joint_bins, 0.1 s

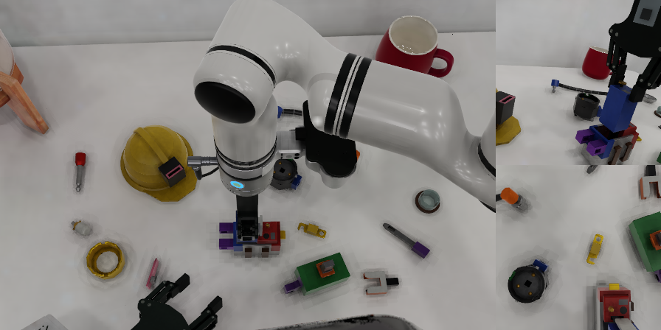R joints 83 111 -127 -53 68 87 158, 334 -7 116, -1 0 -100, -99 10 1, 28. L joints 21 -111 122 68 -136 -42 124, 255 69 58, 62 -71 -34, -66 -70 26, 51. Camera 98 21 775, 43 -5 -90, -12 -99 0

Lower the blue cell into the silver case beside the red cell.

128 128 128 129 128 128 128 69 128 128 128 128 128 128 128 214
